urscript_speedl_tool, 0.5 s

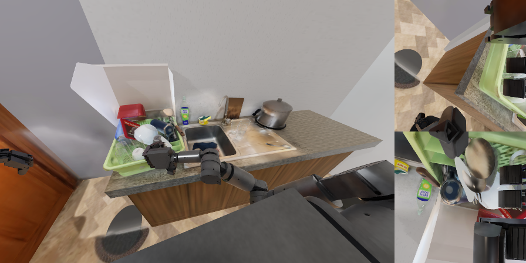R -178 427 424, 0 31 95, 95 29 -9, 53, tips -59 -61 140, -72 -121 139, -48 -139 137, -6 -90 63. L -638 347 199, 24 96 11, 25 -18 95, 68, tips -58 74 135, -70 147 128, -49 176 130, -11 105 32. Base. Head -18 36. Camera 600, 0 58 81, 100 0 0

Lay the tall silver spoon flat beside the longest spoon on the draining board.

speedl(in_tool([0.005, 0.030, 0.017, -0.13, 0.16, 0.16]), a=5) # right
rq_move(145) # right
set_thumb([0.000, 0.000, 0.000]) # right
set_index([0.000, 0.000, 0.000]) # right
set_middle([0.000, 0.000, 0.000]) # right
set_ring([0.000, 0.000, 0.000]) # right
speedl(in_tool([0.000, 0.000, 0.000, 0.00, 0.00, 0.00]), a=5) # left
rq_move(120) # left
set_thumb([0.000, 0.000, 0.000]) # left
set_index([0.000, 0.000, 0.000]) # left
set_middle([0.000, 0.000, 0.000]) # left
set_ring([0.000, 0.000, 0.000]) # left
set_base([0.000, 0.000, 0.000])
set_head([0.00, 0.00])
